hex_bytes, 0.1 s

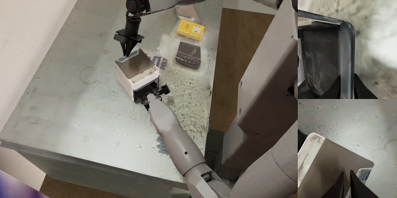R -100 822 736, -24 86 -45, -88 0 47, 9. L -15 1040 655, -13 78 62, 46 60 -66, 18. Camera 1058, 0 85 52, 100 0 0

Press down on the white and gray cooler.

800800800800800800E3C8067DE8018198047FEFFF
